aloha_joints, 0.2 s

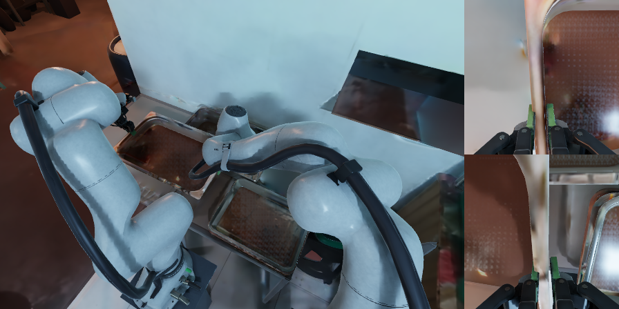R joints 30 36 24 -103 -4 141 54, 390 294 198, -11 19 -98, 0 -98 -19, 17. L joints 73 34 -18 -103 -7 132 65, 394 765 191, 18 -19 -96, -4 -98 19, 17. Camera -90 -27 1066, 53 28 -80, 46 -89 0
[1.268, 0.597, -0.315, -1.792, -0.116, 2.300, 1.135, 0.19, 0.519, 0.627, 0.427, -1.797, -0.061, 2.455, 0.936, 0.19]

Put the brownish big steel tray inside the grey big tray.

[1.204, 0.558, -0.321, -1.839, -0.111, 2.324, 1.041, 0.00, 0.447, 0.623, 0.429, -1.796, -0.043, 2.419, 0.864, 0.00]
